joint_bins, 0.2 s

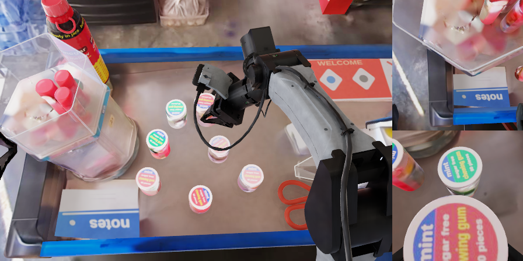R joints 11 124 103 -53 -36 -56, 445 -61 105, 10 62 -78, 96 -27 -10, 51. L joints 12 77 99 -85 5 11, 272 291 316, 47 0 -88, -1 -100 -1, 98. Camera 118 -27 711, 41 -1 -91, -1 -100 0

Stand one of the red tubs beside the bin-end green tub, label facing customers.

124 158 154 119 118 102 117 128 128 128 128 128 128 255
